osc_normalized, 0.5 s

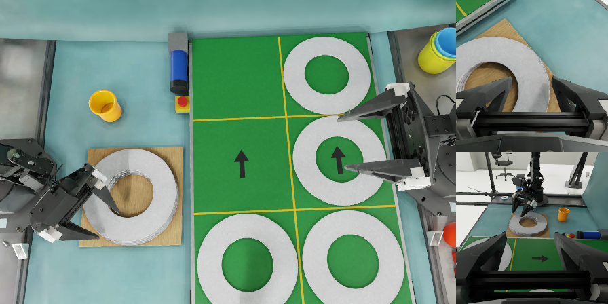R -7 -183 273, -3 99 -12, 100 3 2, 67. L -86 254 51, -44 -56 -71, -77 63 -2, 58. Camera -160 -4 769, 28 0 -96, -4 -100 -1

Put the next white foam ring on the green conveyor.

[0.000, 0.000, 0.000, 0.000, 0.000, 0.000, -1.00, 0.018, 0.026, -0.017, 0.000, 0.000, 0.000, -0.74]
